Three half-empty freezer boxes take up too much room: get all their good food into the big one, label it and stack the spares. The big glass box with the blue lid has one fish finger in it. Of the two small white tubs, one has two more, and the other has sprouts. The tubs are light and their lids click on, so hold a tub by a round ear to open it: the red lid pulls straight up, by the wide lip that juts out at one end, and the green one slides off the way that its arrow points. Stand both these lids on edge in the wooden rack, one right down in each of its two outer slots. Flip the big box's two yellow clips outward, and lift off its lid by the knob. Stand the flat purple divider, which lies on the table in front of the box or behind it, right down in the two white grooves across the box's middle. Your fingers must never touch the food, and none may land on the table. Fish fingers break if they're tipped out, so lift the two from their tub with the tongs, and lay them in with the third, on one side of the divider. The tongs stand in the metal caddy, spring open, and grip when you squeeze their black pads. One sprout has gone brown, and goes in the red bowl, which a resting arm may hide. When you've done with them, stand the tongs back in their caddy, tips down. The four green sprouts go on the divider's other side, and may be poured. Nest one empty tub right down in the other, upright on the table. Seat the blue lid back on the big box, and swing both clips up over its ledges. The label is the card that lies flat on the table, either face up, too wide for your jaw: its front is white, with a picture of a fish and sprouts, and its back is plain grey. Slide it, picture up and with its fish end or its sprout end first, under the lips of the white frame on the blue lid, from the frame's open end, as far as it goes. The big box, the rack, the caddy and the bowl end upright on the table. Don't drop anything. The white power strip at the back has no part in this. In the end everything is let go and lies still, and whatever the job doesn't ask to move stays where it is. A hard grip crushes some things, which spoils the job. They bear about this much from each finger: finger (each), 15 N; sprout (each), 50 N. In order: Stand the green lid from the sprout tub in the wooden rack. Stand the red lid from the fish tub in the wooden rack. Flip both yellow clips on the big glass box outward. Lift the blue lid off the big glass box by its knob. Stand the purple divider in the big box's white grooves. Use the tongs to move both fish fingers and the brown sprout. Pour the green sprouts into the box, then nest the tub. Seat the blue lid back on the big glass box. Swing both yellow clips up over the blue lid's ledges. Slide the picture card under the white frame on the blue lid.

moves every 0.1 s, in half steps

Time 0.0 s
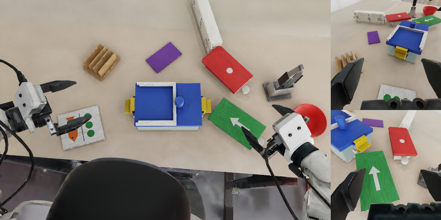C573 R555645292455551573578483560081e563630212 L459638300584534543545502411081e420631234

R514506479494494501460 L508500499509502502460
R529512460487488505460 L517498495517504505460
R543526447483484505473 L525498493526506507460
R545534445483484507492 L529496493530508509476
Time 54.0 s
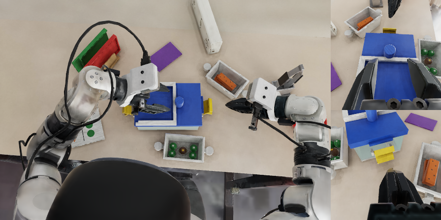C573 R540656303423559523529500596000e565623244 L506647301581558501504497400041e443634270

L523518504
L527522505
L521520506
L517516505500500500500
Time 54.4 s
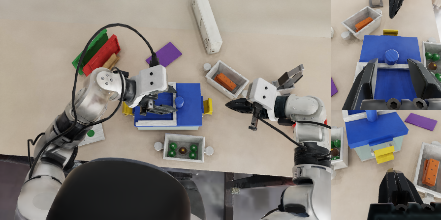C573 R540656303423559523529500596000e565623244 L510650302582558501503496400041e446635270

L515514503
L511508502
L510508500
L510508500
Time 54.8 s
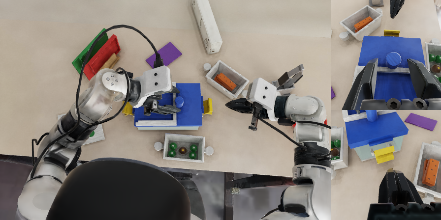C573 R540656303423559523529500596000e565623244 L512652302582558501504496400041e447636270

L514510499
L510508500
L506504499
hold
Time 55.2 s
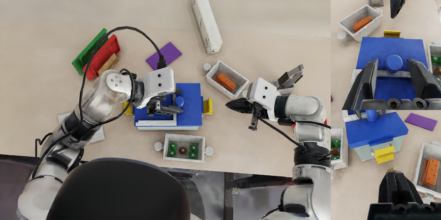C573 R540656303423559523529500596000e565623244 L513653302582558501504496400041e448636270

L502500500500500500460
L502500500500500498460
L500500500500500498473
L500500500500500500481
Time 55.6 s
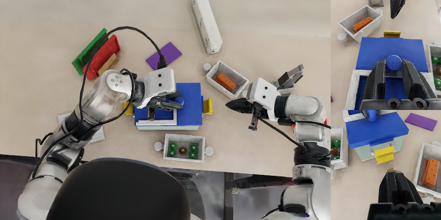C573 R540656303423559523529500596000e565623244 L514653302582558501504497400020e448636270

L500500498500500500481
L500500498500500500481
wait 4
L500486500
L500474500
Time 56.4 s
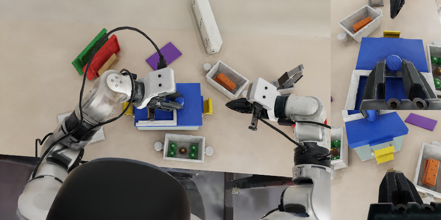C573 R540656303423559523529500596000e565623244 L514652302581558501504497400020e448636270

L482456503498494498490
L463446507497488496490
L441452509493480493490
L428460509492476491490
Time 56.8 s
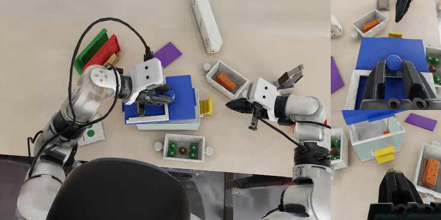C573 R540656303423559523529500596000e565623244 L506645304582557507513494401020e445634271

L421470511492474491490
L445478508495482495490
L445476508495482493490
L438478507493480493490
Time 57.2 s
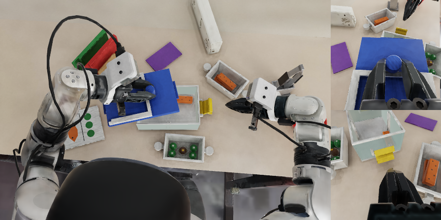C573 R540656303423559523529500596000e565623244 L495641305582555516525490404020e439634268

L419476513493474493490
L445480508495482495490
L443478509495482493490
L434478508493480493490
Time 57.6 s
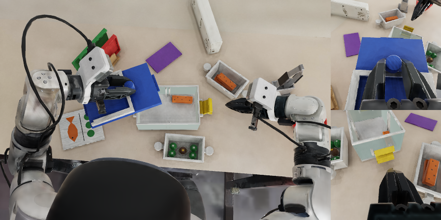C573 R540656303423559523529500596000e565623244 L484638307582553524537485408020e434633265

L417476513491474494490
L443482509493482493490
L441482511493480493490
L433482510493478493490
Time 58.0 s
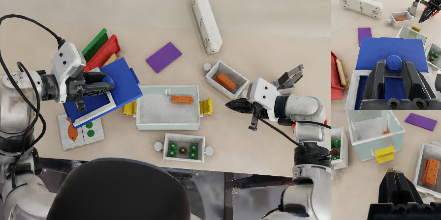C573 R540656303423559523529500596000e565623244 L473635309580551532547481414020e429631262

L415478514491472494490e458472473
L441484509493480493490e465476478
L441480509492482491490
L437478510494480491490
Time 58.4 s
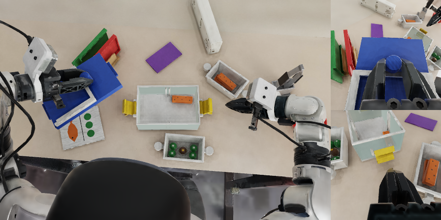C573 R540656303423559523529500596000e565623244 L461632310576551540557475422020e423627259

L415474514493472493490
L441480509495480493490
L439480509495480493490
L430480509493478493490
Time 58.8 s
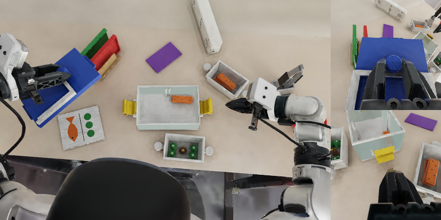C573 R540656303423559523529500596000e565623244 L450629312572550548566470431020e420623256

L413476512493474493490e471456477
L437480510495480495490e478464480
L441480509497480492490
L435478510497478492490
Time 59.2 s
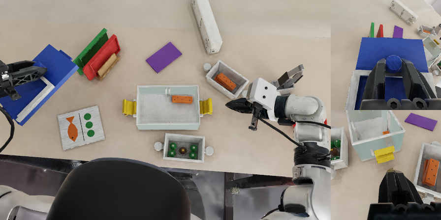C573 R540656303423559523529500596000e565623244 L438627313567550555574466441020e416617253

L413476514493472493490
L435482510495480495490
L441512513498486502490
L446538516504492509490
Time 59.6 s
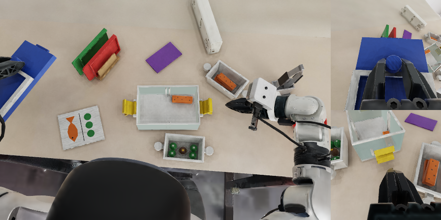C573 R540656303423559523529500596000e565623244 L428626316562550561579464450020e415614252

L442548519505492513490
L466562516507500517490e500516488
L488572512510508521490e503526485
L506578511512514520490
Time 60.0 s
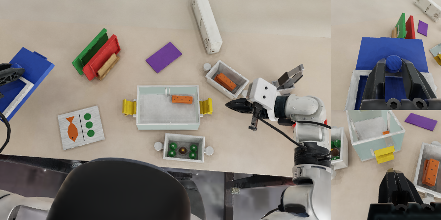C573 R540656303423559523529500596000e565623244 L423639318557554562581473449020e415618251

L508546511511512514490
L506548511511512518490
L506558511512514522490
L508574511512514522490
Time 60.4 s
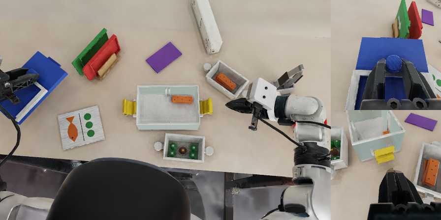C573 R540656303423559523529500596000e565623244 L426649320558555560578483440020e417624250

L499548506507510517490
L497540505507508515490
L497538505506506513490
L501538508506506513490
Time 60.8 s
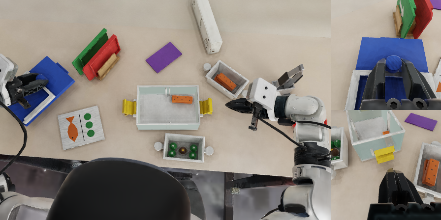C573 R540656303423559523529500596000e565623244 L427657320557557559576491436020e419627250

L497526505504504509490
L495520505503504508490
L494518503
L496518501
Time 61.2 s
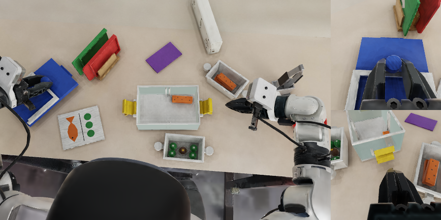C573 R540656303423559523529500596000e565623244 L428662321556558558574495433020e421629251

L494512501
L492510501
L492512501
L494514501
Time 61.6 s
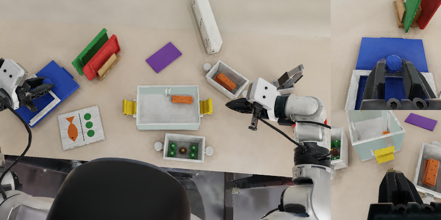C573 R540656303423559523529500596000e565623244 L427665321556558558574495433020e421630251

L494514501
L494508501
L494502501
L494500499
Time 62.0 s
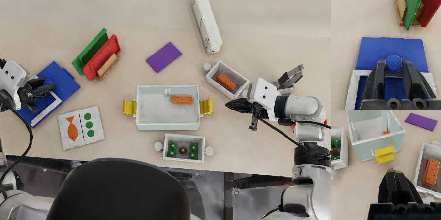C573 R540656303423559523529500596000e565623244 L427666321556558559574496433020e422630251

L494500499
L494500499
L494500499
L494498499
L496500499
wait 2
L498500500500500502523
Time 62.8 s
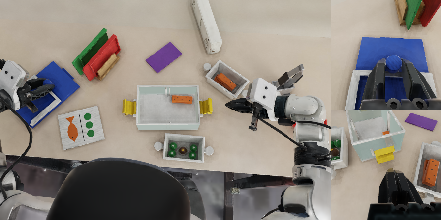C573 R540656303423559523529500596000e565623244 L427666321556558559574496433021e422630251

L498498500500500502523
L492478491500500500518
L487458482
L495434483502500500529
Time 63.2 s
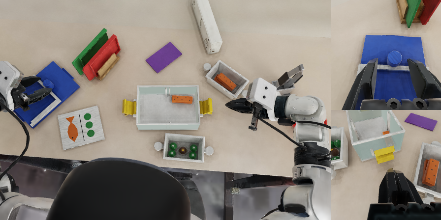C573 R540656303423559523529500596000e565623244 L424663319554560559575497434047e420628250

L510422488502502500529
L547418503500504500516
L577418518496506501500
L589438522494504501500
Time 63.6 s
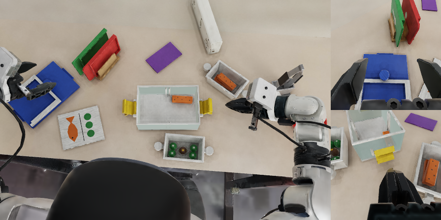C573 R540656303423559523529500596000e565623244 L432649321555561557573498432069e418624250

L587462519492504503500
L580480514491504504500
L580490516491504504500
L580500516491504504500
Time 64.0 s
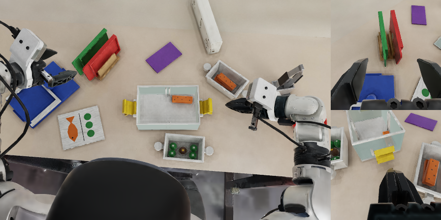C573 R540656303423559523529500596000e565623244 L446643325555564554572498430069e420622258

L581506518491504506500
L581508518491504506500
L581510518491504506500
L581510518491504506500
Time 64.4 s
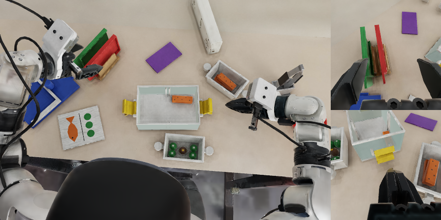C573 R540656303423559523529500596000e565623244 L461644328555567549569496428069e427622267

L579510520493502507500
L577510522493502507500
L575510523493502507500
L573518523494502509500
